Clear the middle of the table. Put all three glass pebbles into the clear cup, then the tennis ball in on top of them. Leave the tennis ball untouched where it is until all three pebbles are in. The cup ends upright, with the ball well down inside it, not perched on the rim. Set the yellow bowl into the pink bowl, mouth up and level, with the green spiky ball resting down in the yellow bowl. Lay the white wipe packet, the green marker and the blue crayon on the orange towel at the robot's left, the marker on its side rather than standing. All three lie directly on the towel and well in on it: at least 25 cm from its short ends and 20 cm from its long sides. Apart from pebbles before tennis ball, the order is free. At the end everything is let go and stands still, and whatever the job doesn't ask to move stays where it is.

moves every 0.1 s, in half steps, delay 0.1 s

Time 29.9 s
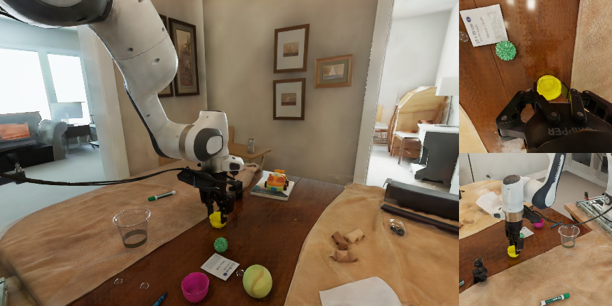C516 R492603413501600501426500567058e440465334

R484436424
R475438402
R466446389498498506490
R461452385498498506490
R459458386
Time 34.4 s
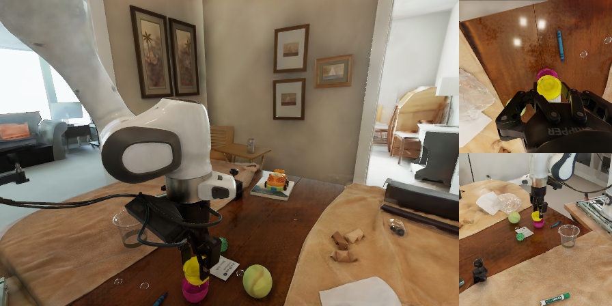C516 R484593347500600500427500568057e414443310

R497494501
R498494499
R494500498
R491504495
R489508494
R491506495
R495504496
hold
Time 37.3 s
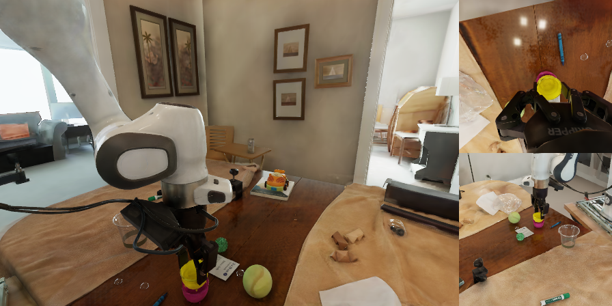C516 R482595347501600500426500567057e415443310

R501510503
R501508503
R502508501
R502508501
R502506501
R502506501
R501506503
R501506503
R501506503
R501506503
R501506503
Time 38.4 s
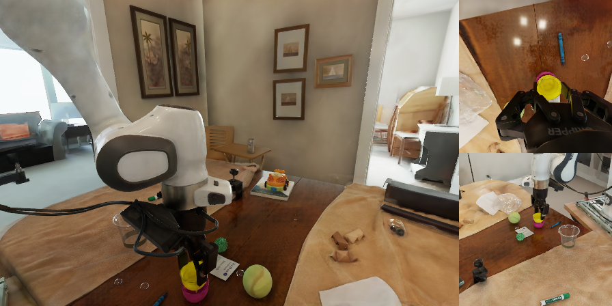C516 R482596347501600500426500567057e416443310

R504506501
R504504501
R504502501
R504500501
R506498502
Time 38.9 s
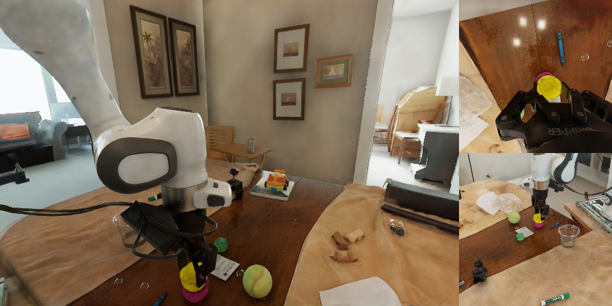C516 R482597347500600500427500568057e417444310

R506498502
R504502501
R504508501
R504512501
R503514503
R503510503
R503506503
R505502504
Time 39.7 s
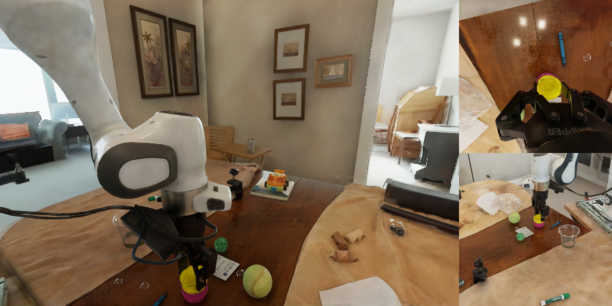C516 R482599346500600500427500568057e418444310

R505502504
R503502503
R503502505
R503502505499502502521
R503502505499502502521
R503502505499500502521
R505502504499500502513
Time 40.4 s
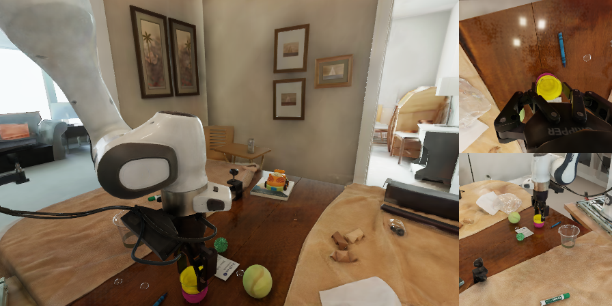C516 R482599346500600500427500569069e419444310

R505500504500500500505
R505500504
R505500504
R505500506
R505500506
R505500506
R505500506
R505500506
R503474505
R503448505
R505430506500510500500
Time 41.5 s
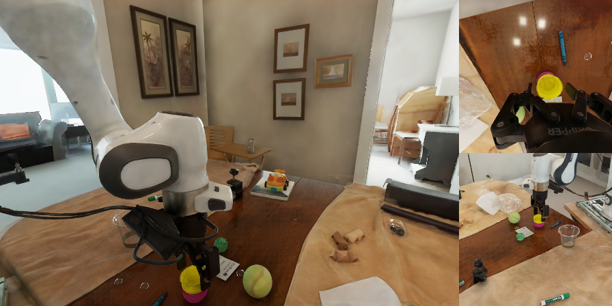C516 R483598347501600501427500569078e418444310

R505418506500516500500
R507420511499530497500
R510428514499540496500
R512440521500550494500
R517452524502554494500
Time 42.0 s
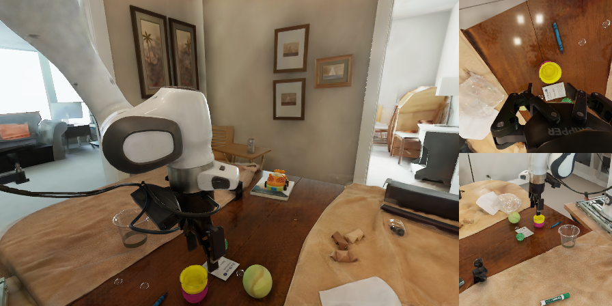C516 R487589348505600501437502578078e411442310

R522460524499554496500
R528466524499554496500
R533472523497554495500
R534478525497554495500
R535488530499554496464
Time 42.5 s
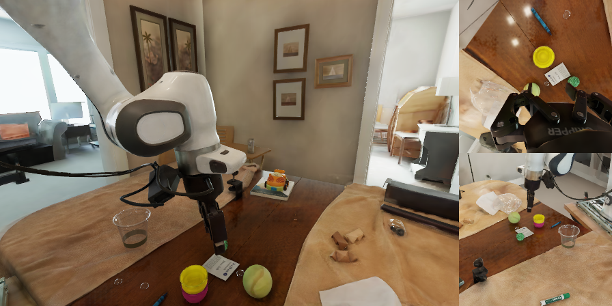C516 R495581354513599501472503596078e410442310

R536498532499556497464
R538510531499556497467
R539520529499556497477
R536534524499556496486
R532542519499556496495
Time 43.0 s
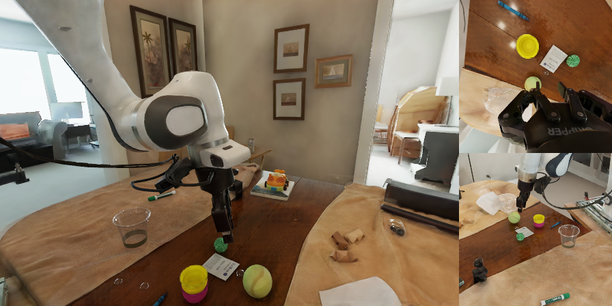C516 R503581360519598497507501600045e416444311

R525550514499556496500
R520552510499554496500
R514540509499538497500
R511534506497534497500
R509528505497530497500
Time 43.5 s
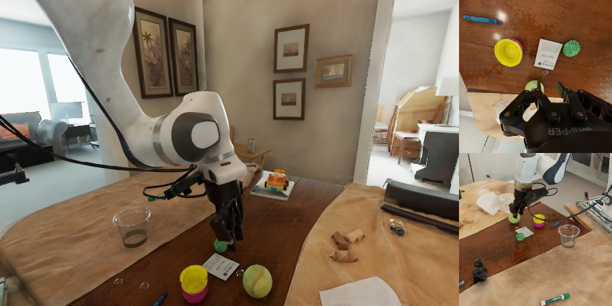C516 R506589362520598492537500593042e425448314

R508526502497530495500
R506522502497526497500
R504514501499518497500
R504512501498510499500
R503512499
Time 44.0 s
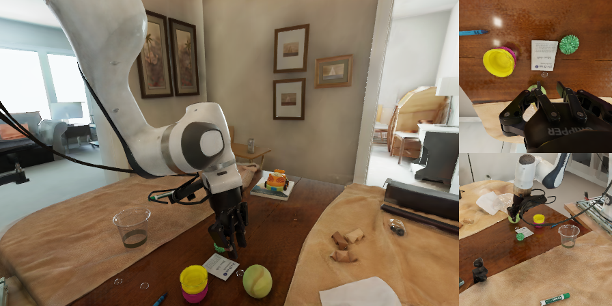C516 R507595363521597489553498585042e430451317

R503514499
R502518501
R501512503
R503508505
R503502505
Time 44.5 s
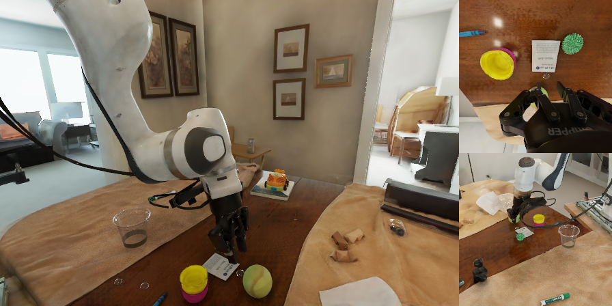C516 R507598362521597488554499584042e431452318

R503498505
R503496505
R501496504
R501498503
hold
hold
R501498504
R501498504
R501498504
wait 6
R503518497
R506534494
R511548493
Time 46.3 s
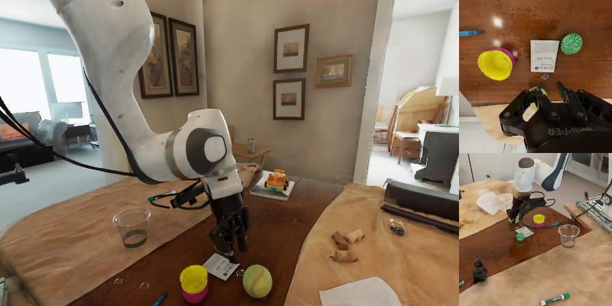C516 R508598362521597487554499584042e432453319

R513554493
R513550498
R513540500
R510526503
R508516502
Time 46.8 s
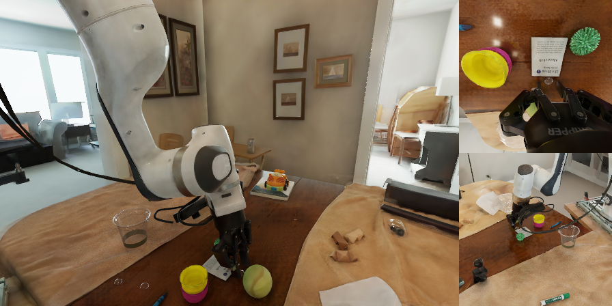C516 R509607360520597487554500584042e437457321

R505506504
R503502503
R503500503
hold
hold
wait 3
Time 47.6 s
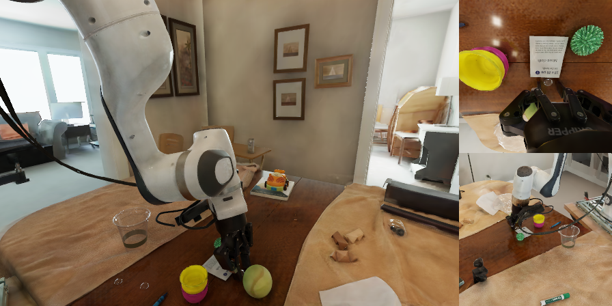C516 R510608361521597487554500584042e439458322

hold
hold
R500500500500500500460
R500500500500500500460
R500500500500500500461
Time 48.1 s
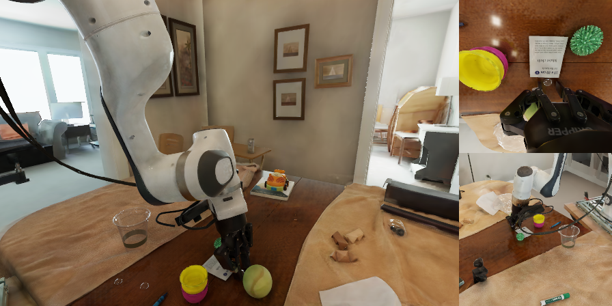C516 R510608361521597488554499584034e439458322

R500500500500500500470
R500500500500500500480
R500500500500500500481
R500500500500500500481
R500500500500500500481
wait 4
R491478503
R481456509
R457442516
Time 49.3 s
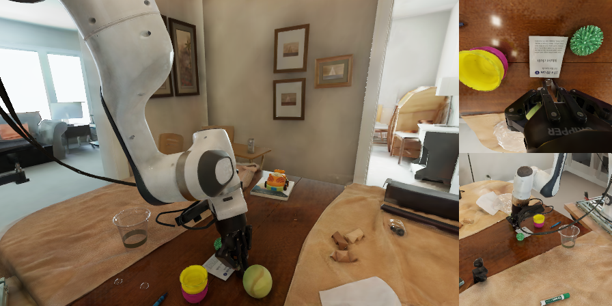C516 R510608361521597488554499584019e438458322

R431430518
R407430515497496503490
R390432509496490507490
R385434505494482511490
R385436499494476513490
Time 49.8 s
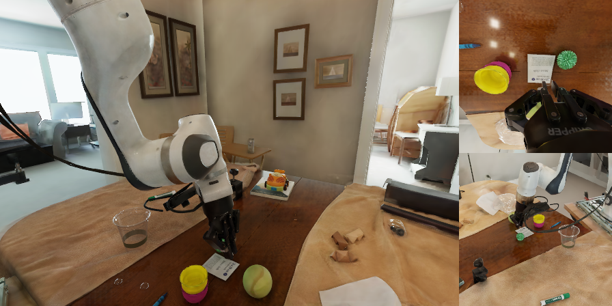C516 R501600369522597491550496586019e431453321

R388438496494472513490
R391440493494470513490
R392442491494468513490
R394442491494468511490
R394444489494468511490
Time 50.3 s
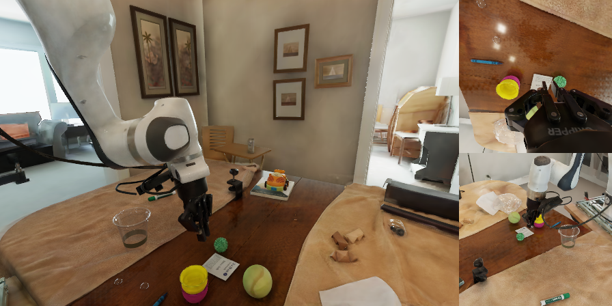C516 R484592375517598496535498594019e418446318

R395444488494468511490
R394444489494466511490
R394444491494466511490
R394446491494466511490
R394446491494466511490
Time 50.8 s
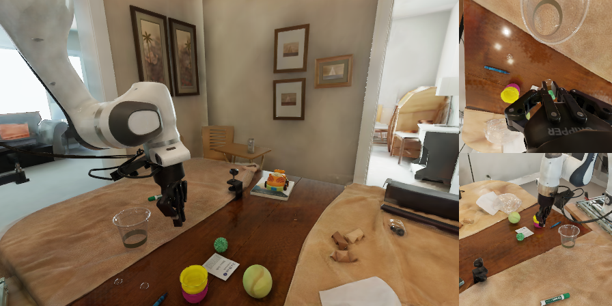C516 R468584380512599499516499599019e404441315

R394448491496466511490
R395450494496466511490
R397454493496468511490
R404460493496470511490
R420470487497474510490
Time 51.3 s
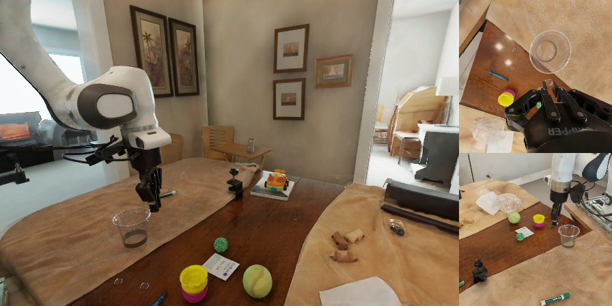C516 R451576384507600501496499600019e391439310

R429484486497478510490
R438494483497482510490
R445500482497484510490
R449502484497486510490
R455502484498488508490
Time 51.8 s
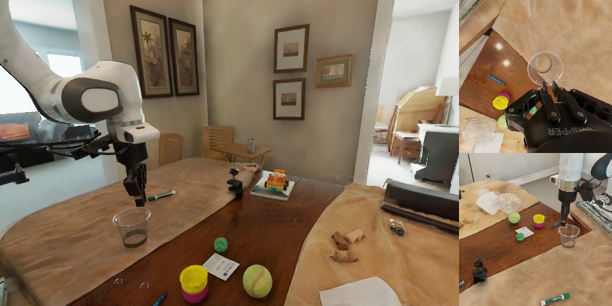C516 R442574386504600502486499599019e386439307

R462500482498490508490
R469504480498492506490
R475508479498494506490
R478514478496496505490
R479516481499496504490
